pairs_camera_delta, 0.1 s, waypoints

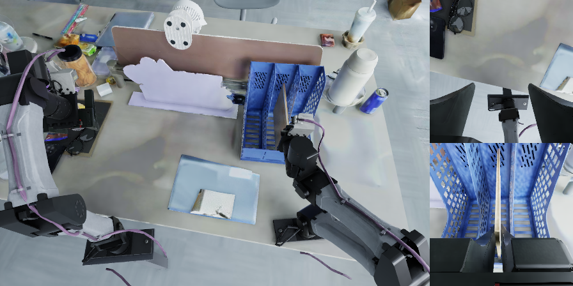R 242 -42 837, 7 -77 63, 100 8 -2, 6. L -383 -45 702, -1 7 100, 100 -10 2, 87. Camera 874, -2 -50 -86

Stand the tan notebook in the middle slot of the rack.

R: position x=+9 y=+8 z=+14 rotation rx=+0.8 ry=-1.3 rz=+2.3 grip=-6 | L: position x=+0 y=+0 z=+0
